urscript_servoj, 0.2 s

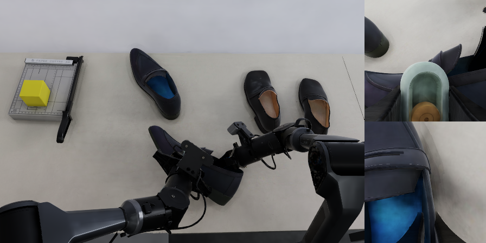R joints 0 115 -49 64 62 -79, 272 -142 44, -11 79 -61, 41 -52 -75, 7. L joints -70 102 -60 66 39 -78, 254 -49 136, 68 -24 -70, -55 -79 -27, 42. Camera -11 3 859, 47 -5 -88, -4 -100 4
servoj([0.0001, 2.0158, -0.8494, 1.1102, 1.0831, -1.3733]) # right
rq_move(237) # right
servoj([-1.2166, 1.7863, -1.0431, 1.1462, 0.6862, -1.3605]) # left
rq_move(147) # left

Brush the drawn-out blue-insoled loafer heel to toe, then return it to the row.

rq_move(255) # right
servoj([-1.0548, 1.7299, -0.9868, 1.0008, 0.6114, -1.2147]) # left
rq_move(255) # left
